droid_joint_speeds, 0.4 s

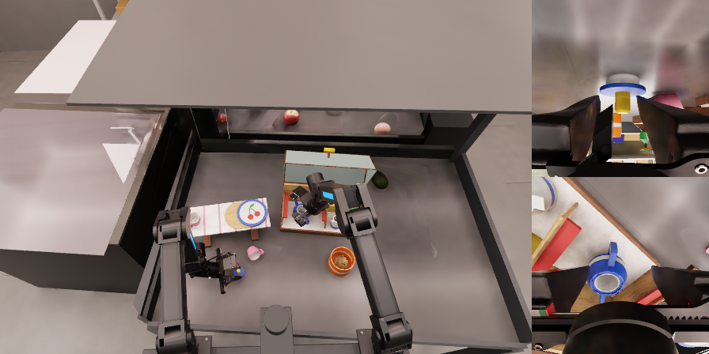R joints 11 162 110 -28 -11 -24, 487 -125 110, 11 20 -97, -60 80 10, 81. L joints 7 169 68 15 50 88, 301 154 28, 12 -76 -64, 99 16 -1, 37. Camera -84 30 1219, 57 0 -82, -3 -100 -2

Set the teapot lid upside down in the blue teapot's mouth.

[-0.06, -0.26, -0.40, -0.13, -0.21, -0.07, 0.02, 0.00, 0.00, -0.01, -0.01, 0.00, 0.00, 0.56]
